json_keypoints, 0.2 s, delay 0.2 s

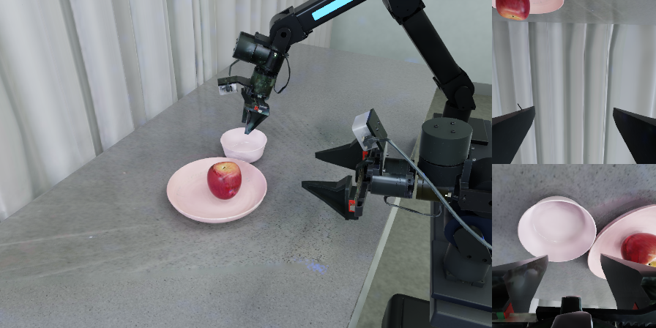R 479 -65 104, 27 24 -93, -42 90 11, 68. L 246 249 235, 99 -2 -13, 2 100 0, 85. Camera 161 795 628, 29 -77 -57, -94 -35 0
{"right": {"points": [446.4, -94.1, 216.0, 497.2, -104.8, 99.3, 460.6, -25.8, 108.9]}, "left": {"points": [127.3, 250.9, 250.5, 247.2, 301.5, 235.1, 245.4, 196.5, 234.9]}}

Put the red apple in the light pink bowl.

{"right": {"points": [424.7, -32.6, 227.4, 492.6, -45.5, 116.2, 437.4, 43.1, 121.4]}}
